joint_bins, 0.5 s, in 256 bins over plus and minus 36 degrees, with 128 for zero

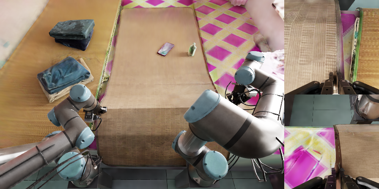R joints 47 -94 114 -95 -103 -40, 319 -525 201, -33 1 -94, 1 100 0, 9. L joints 43 -127 142 -112 -83 -45, 295 256 177, 18 -1 -98, 2 100 0, 9. Camera -141 -6 1053, 54 1 -84, -1 -100 -1

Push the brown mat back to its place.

128 128 128 128 128 128 86 128 128 128 127 127 128 0
